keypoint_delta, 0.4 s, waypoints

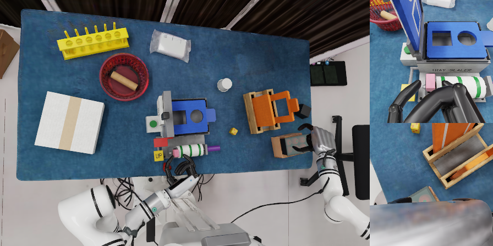R 665 816 0, -34 93 10, 37 4 93, 66, tips -15 86 131, -28 140 148, -26 72 85, -38 80 64, -56 81 57. L 192 823 -61, -6 71 70, 100 0 9, 32, tips 24 95 113, 48 127 137, 41 79 83, 54 82 67, 68 86 54. Camera 949, 25 97 6, 97 -25 0

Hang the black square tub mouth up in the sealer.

R554499578546511467563518474t500501499i500500500 L500500500506499501494499500t500500500i500500500m500500500l500500500
